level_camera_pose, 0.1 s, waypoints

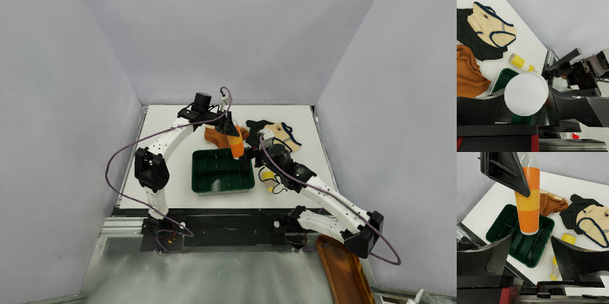R 95 703 422, -54 39 75, 84 17 52, 90. L 33 679 523, 93 36 5, 29 -65 -70, 57. Camera 943, 0 85 52, 100 0 0
R524676355446539575584517552090 L508670381593536505529435430057

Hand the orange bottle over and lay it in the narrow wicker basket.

R523673356445535576583517553091 L508670381593536505529435430038
